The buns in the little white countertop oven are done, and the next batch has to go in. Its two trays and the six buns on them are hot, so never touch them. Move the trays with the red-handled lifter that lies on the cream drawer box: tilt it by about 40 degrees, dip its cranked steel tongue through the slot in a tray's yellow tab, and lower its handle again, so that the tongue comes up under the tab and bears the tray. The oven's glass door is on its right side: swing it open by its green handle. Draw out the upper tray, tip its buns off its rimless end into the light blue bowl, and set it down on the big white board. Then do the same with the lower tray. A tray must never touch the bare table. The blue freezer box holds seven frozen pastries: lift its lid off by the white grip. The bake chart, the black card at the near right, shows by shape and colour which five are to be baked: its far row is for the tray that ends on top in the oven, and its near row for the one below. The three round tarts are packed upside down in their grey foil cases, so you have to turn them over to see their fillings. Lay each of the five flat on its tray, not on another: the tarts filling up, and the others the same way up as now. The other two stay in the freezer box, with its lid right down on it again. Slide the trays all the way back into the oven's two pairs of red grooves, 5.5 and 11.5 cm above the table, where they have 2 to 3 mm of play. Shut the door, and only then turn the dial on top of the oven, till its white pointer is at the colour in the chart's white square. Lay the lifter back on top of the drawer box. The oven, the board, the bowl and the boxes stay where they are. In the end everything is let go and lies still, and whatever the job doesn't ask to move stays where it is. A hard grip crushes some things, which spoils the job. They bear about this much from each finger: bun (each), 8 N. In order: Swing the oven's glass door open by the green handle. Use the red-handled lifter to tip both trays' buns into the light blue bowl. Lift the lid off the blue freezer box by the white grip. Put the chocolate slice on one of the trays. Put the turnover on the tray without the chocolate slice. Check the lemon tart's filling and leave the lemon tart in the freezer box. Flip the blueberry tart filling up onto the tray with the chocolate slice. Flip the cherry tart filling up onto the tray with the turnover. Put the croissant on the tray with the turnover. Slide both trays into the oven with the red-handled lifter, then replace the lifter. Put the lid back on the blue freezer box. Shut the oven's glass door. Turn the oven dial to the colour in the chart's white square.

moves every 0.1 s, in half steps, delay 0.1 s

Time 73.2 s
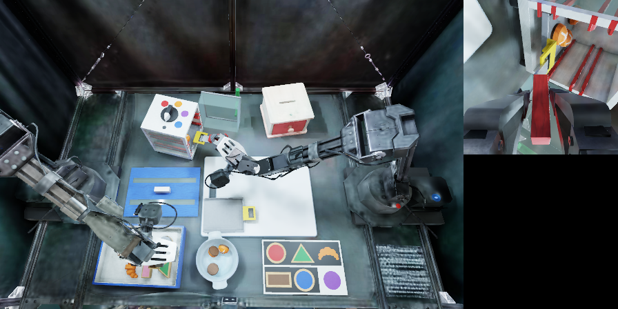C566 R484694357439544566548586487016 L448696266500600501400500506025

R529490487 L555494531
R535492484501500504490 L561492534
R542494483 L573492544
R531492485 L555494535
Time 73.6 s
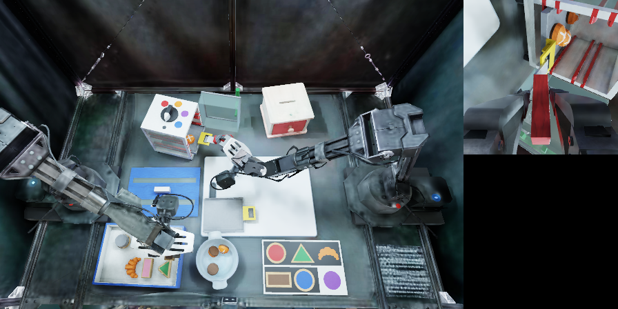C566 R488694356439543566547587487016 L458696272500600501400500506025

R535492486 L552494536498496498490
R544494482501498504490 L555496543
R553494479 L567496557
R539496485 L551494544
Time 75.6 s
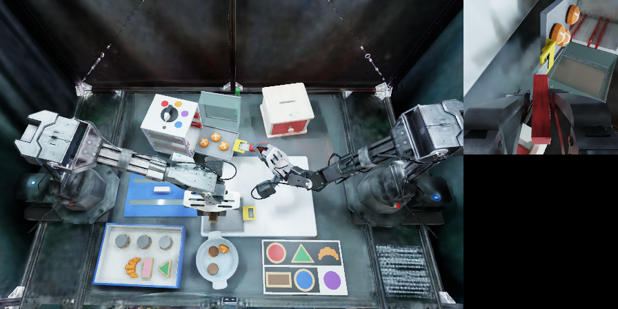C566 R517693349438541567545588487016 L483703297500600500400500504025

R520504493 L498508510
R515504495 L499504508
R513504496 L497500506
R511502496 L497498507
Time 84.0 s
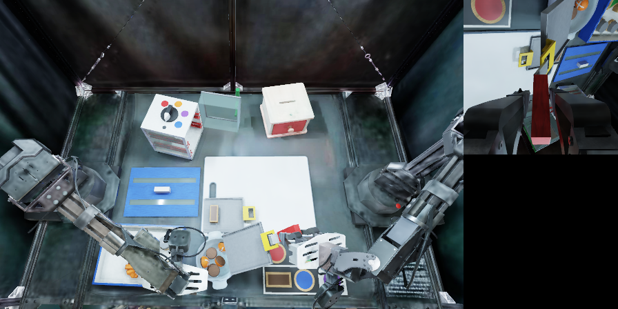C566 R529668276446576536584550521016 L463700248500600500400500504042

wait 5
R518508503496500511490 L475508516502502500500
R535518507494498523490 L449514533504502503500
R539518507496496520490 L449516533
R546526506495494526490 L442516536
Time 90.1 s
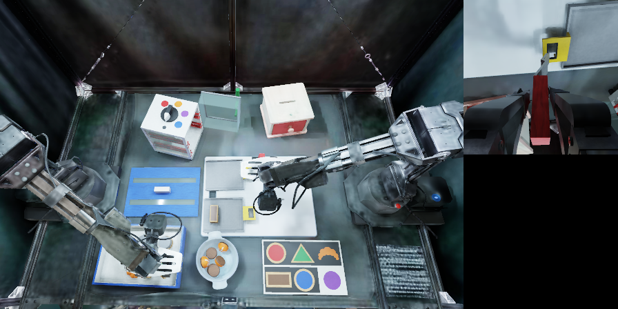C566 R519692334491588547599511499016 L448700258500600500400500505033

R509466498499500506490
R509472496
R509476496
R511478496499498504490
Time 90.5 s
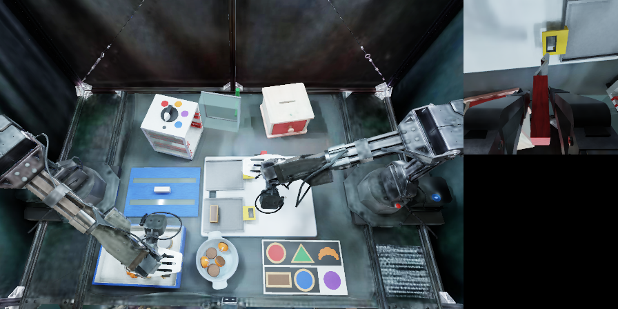C566 R520688334489587547599513499016 L448700258500600500400500505033

R511476498
R511478496
R511488494
R509492496
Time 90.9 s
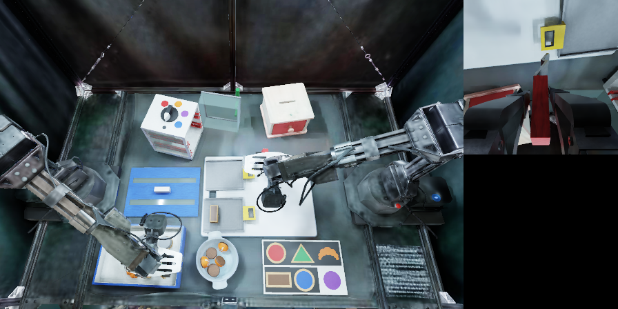C566 R520685334487587547599515499016 L448700258500600500400500505033

R507496495
R507496495
R509496496
R507496495
R507498497
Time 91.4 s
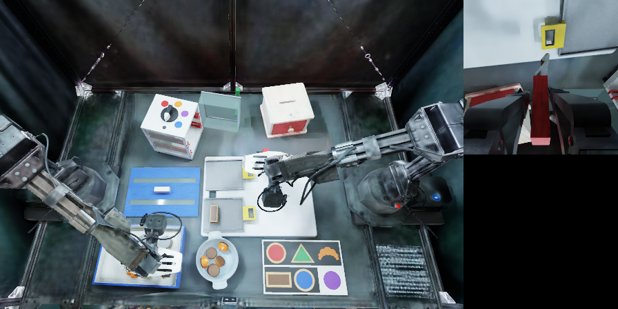C566 R520684334487587547599516499016 L448700258500600500400500505033

R505504497
R506504499
R504502499
R502502498
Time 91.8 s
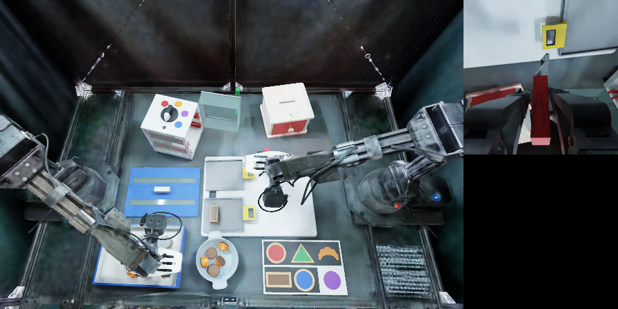C566 R521684334487587547599515499016 L448700258500600500400500505033

hold
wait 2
R498494520500510510490 L525498519
R494486542503522519490 L548496535
R495486538503518517490 L544500535
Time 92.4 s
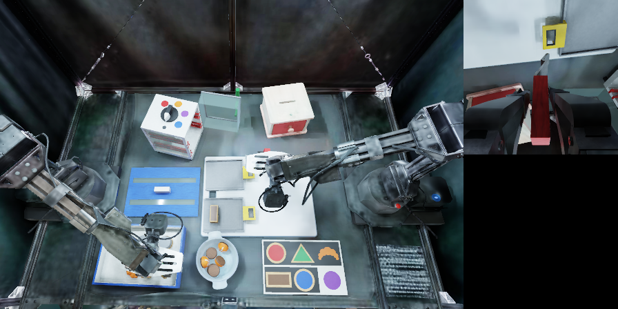C566 R521684335485587548598519495016 L451699260501600500400501506033

R496486542501518516490 L545500543
R496484542501520518490 L550502546502502502490
R495482546500522522490 L559498556
R497482548500524522490 L559500564
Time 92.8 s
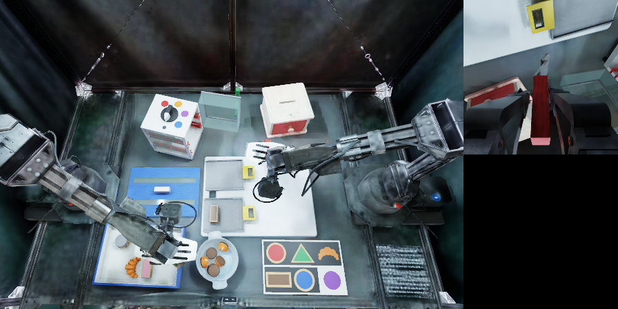C566 R520681342482585550594529485016 L460698267501600500400501506033

R497480548501524525490 L557500564500502500490
R497480548501522525490 L555500563
R499482551500522522490 L550500568
R499478551500522524490 L550500572
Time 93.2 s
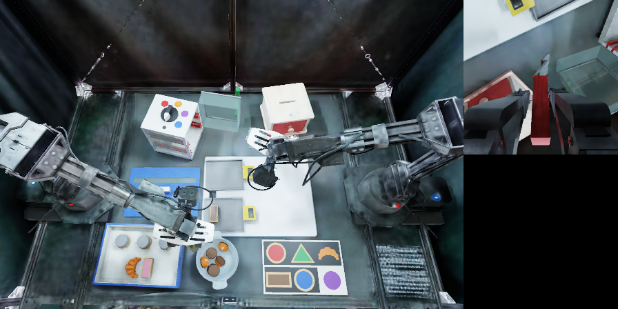C566 R519678349477582552587542473016 L469697278501600500400501508033

R501482549500522522490 L546500572
R501482549501522525490 L543500573502500502490
R501480547501522525490 L541500577
R503480547500522524490 L541500577
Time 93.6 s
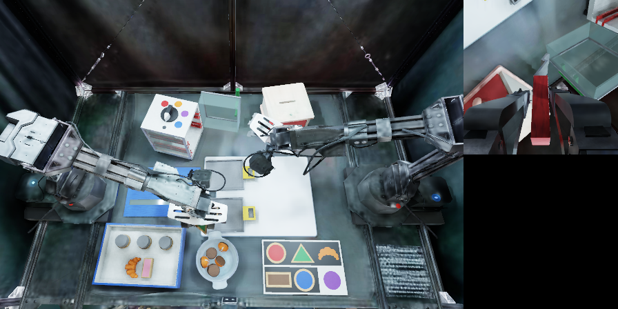C566 R520675356473579556576553463016 L477697290500600500400500508033

R505480548500522524490 L536500578500502500490
R505482548499520526490 L532500579
R505482548499520526490 L530498581
R507482548499520526490 L527498584
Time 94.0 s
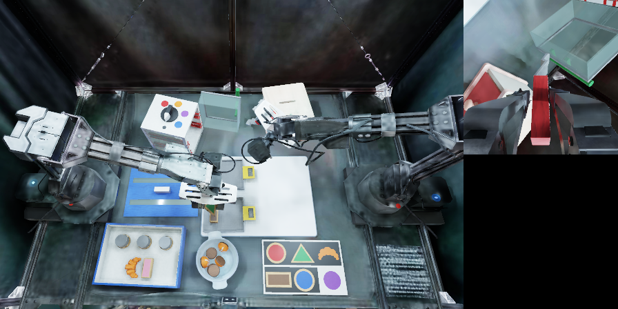C566 R520672364469575559563563454016 L483696304500600500400500509033

R507480548499520526490 L523500586502500500490
R508482546497520526490 L521500583
R510484547497520526490 L516500586
R512484547497520526490 L514500588500502500490
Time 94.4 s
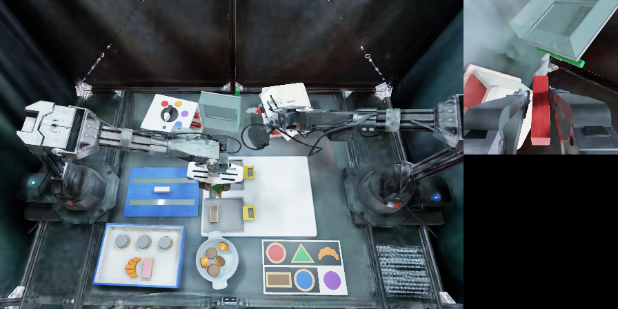C566 R522669372464570562545571446016 L487696319500600501400500510033

R512482545499518526490 L514500588
R513482549496520530490 L510508589
R517482552496522534490 L506514587
R515486541497518526490 L503514562
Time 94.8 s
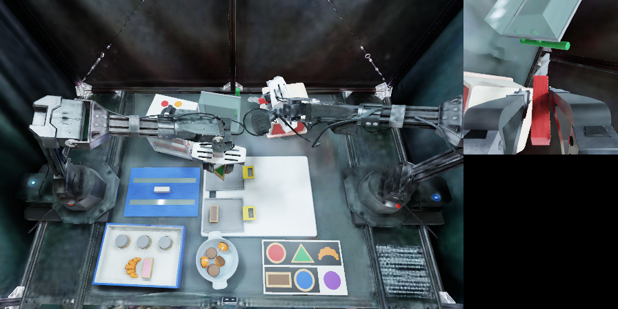C566 R524667379460566564529575441015 L488697332500600500401500511033

R517486542497516528490 L502532535
R518488544494518533490 L503550515
R525484551491522539490 L501544506
R529486552490522541490 L493526503
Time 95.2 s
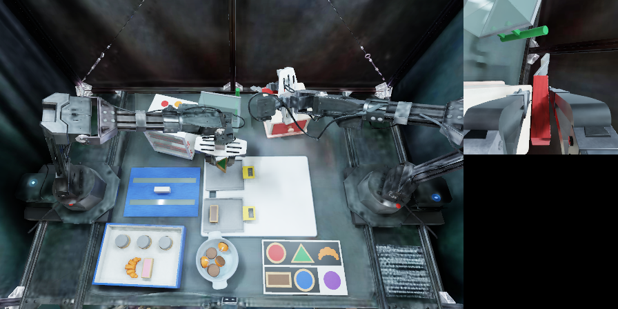C566 R527665386456560567508577436016 L489703336501600501400501510033

R528492546488520541490 L491512502
R529494542486518540490 L491510502
R532500536484516540490 L491510502
R532502534482516541490 L491508502
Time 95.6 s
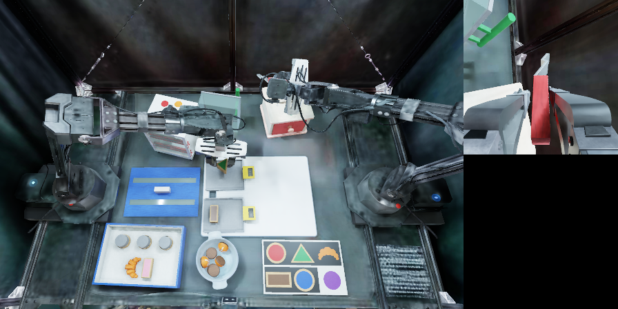C566 R533663393450554568482570431016 L489703336501600501401501510033

R532508526480514541490 L493506503
R529508520479512539490 L495504503
R530516512477510536490 L497502504
R531520508475508538490
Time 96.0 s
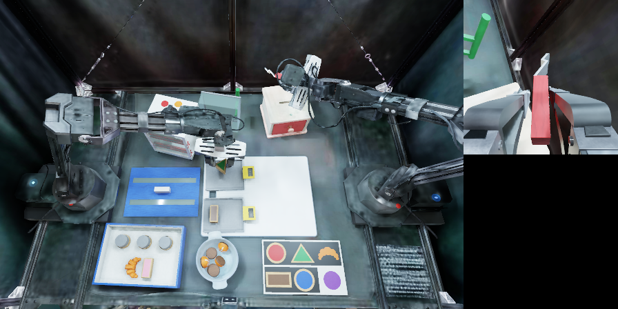C566 R538665396443550565463555425016 L488704337500600500401500510033

R531522500471508537490
R529524495469508537490
R527526487467506533490
R526526482467504533490
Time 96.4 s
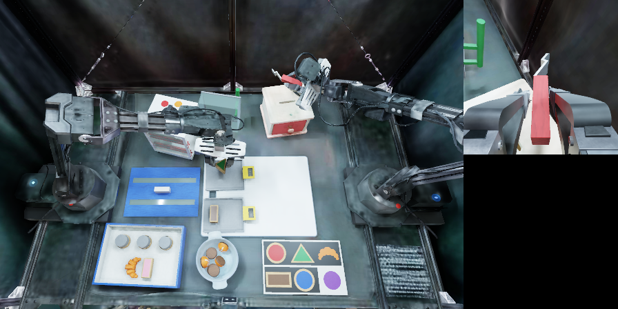C566 R544670394434547558449528419016 L488704337500600500401500510033

R524528478466504530490
R523528476464504528490
R516538481472502521490
R510548488479502512490
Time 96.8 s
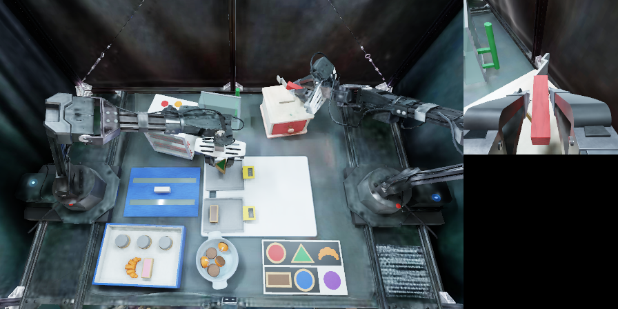C566 R547673391428547551445507416016 L488704337500600500401500510033

R507548493484502507490
R504542499489502506490
R504538503491504504490
R503536505493504503490
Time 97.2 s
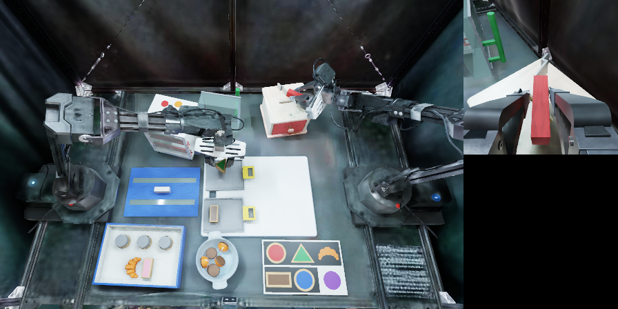C566 R547680389426547549446502416016 L488704337500600500401500510033

R504532503493504503490
R506526503496502501490
R500522502
R498522502
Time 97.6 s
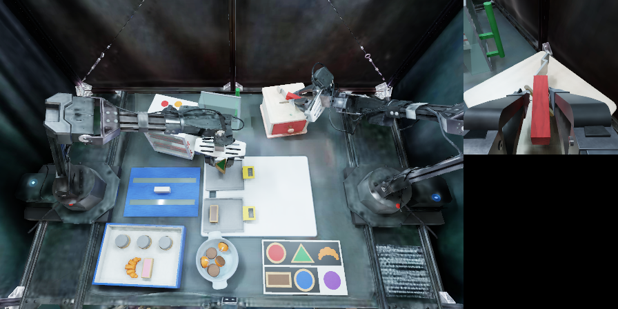C566 R548683389427547549446502416016 L488704337500600500401500510033

R496524497497500504490
R497522495
R496516497
R496512497
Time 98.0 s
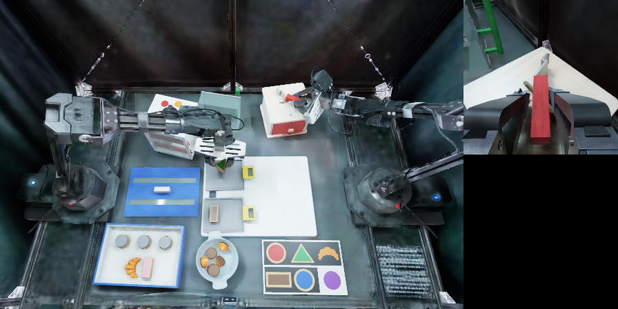C566 R548685389426547549446502416016 L488704337500600500401500510033

R498510500
R498510498
R498508500
R498508500
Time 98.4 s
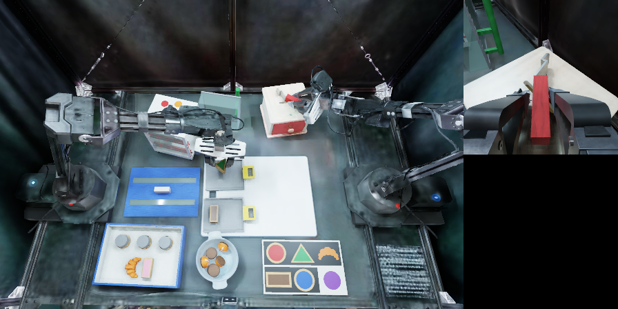C566 R547686389426547549446501416016 L488704337500600500401500510033

R500506500
hold
hold
hold
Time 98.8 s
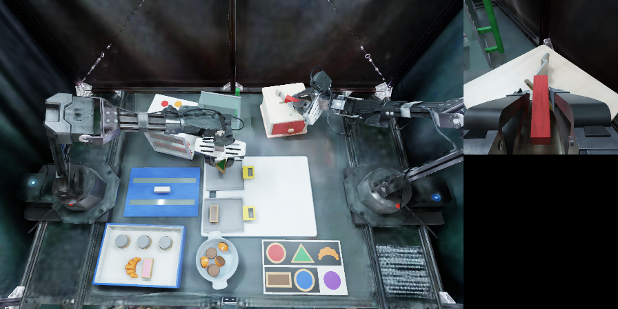C566 R547687389426547548446500416016 L488704337500600500401500510033

hold
R500500500502500500530 L500516498
R500500500500500500530 L498534500502502500490
R500502498500500500524 L498546498
R500500500500500500506 L496546499
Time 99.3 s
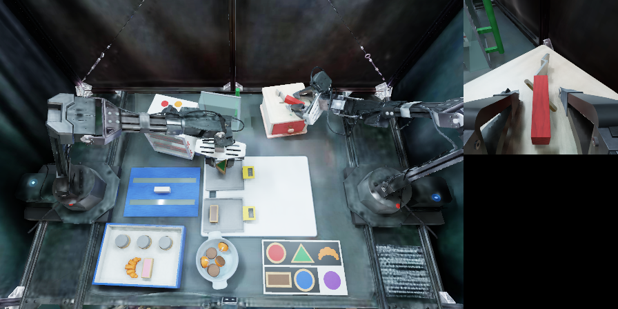C566 R547687389426547548446501416044 L488708337501600501401500510033

R516478489 L496530497
R533456478 L496514497
R531456485 L499506496
R508450489509500498516 L498504498500500502514
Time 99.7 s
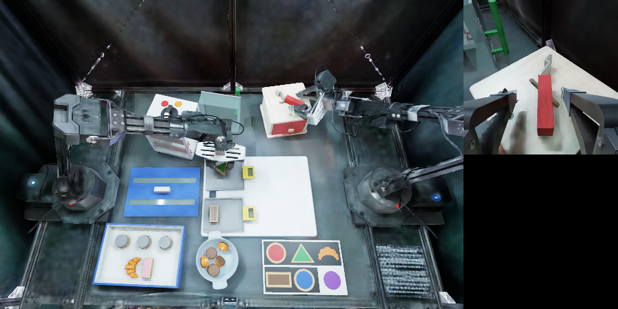C566 R550682386425546548446499416045 L488712337500600501401500511033

R485438485511496496516 L496504497500500502509
R478446486509496498510 L499502496500500500505
R457448492511494498500
R440450495513494498500 L499502496
